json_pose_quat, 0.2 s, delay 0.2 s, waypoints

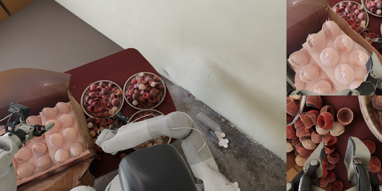R 350 161 61, 44 1 -90, -57 -77 -28, 34. L 360 439 342, 75 -30 -58, -39 -92 -2, 126. Camera 43 17 1169, 42 -3 -91, -9 -100 -1
{"right": {"position": [0.350, 0.161, 0.061], "rotation": [0.080, -0.917, 0.330, -0.209], "gripper": 0.034}, "left": {"position": [0.360, 0.439, 0.342], "rotation": [0.082, 0.872, -0.179, 0.449], "gripper": 0.126}}

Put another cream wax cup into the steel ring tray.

{"right": {"position": [0.360, 0.159, 0.037], "rotation": [0.077, -0.917, 0.330, -0.209]}}
